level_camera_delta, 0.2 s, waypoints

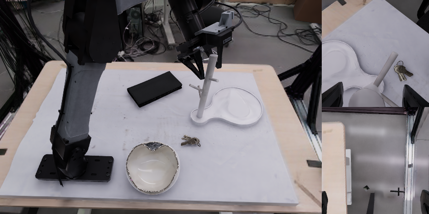R 624 245 479, 2 88 47, 100 1 -5, 98. L 129 348 415, 45 74 -51, -76 1 -66, 64. Camera 563, 1 77 63, 100 -1 0

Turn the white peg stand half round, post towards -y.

R500500500 L500500500500500500460
